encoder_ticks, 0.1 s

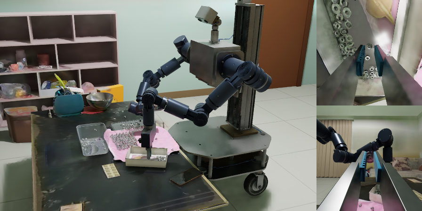R joints 148 -81 -26 48 -131 -79 27, 361 6 208, 4 88 47, 100 -4 0, 12. L joints -125 -110 113 -72 2 112 1, 482 248 27, 0 0 -100, -51 -86 0, 16. Camera 958 1674 848, -33 -88 -34, -94 35 0
3726,1124,1750,2598,558,1146,2353,12,628,791,3335,1231,2076,3320,2058,16

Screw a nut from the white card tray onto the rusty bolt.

3726,1124,1750,2598,558,1146,2353,0,627,792,3335,1239,2074,3313,2060,15
